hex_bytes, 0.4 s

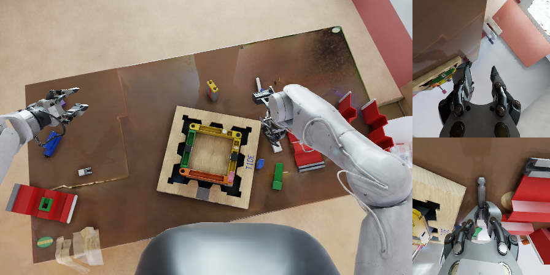R 227 993 306, 0 100 -2, 96 0 27, 11. L -381 833 368, 55 50 66, -26 -65 71, 39. Camera 1005, 0 96 28, 100 0 0

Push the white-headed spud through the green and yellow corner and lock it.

80C79D5E78878798B2FFF55A70688379B6C88BEABD
